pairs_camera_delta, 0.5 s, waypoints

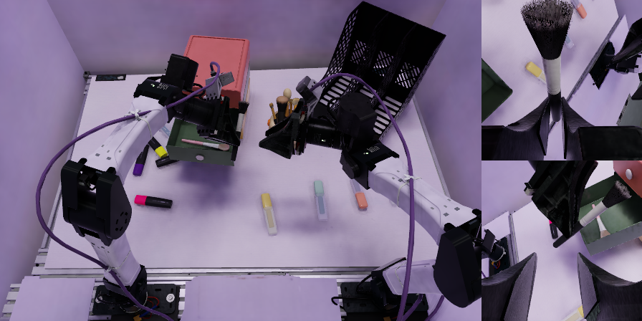R 60 -54 817, -94 -21 25, 33 -53 78, 45. L -14 -51 880, 82 22 52, 53 6 -85, 12. Camera 942, -3 -53 -85

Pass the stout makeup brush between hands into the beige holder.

R: position x=+0 y=+4 z=+3 rotation rx=-0.6 ry=+0.0 rz=-0.5 grip=+1 | L: position x=+28 y=+26 z=-36 rotation rx=+33.8 ry=+29.6 rz=+15.2 grip=-12
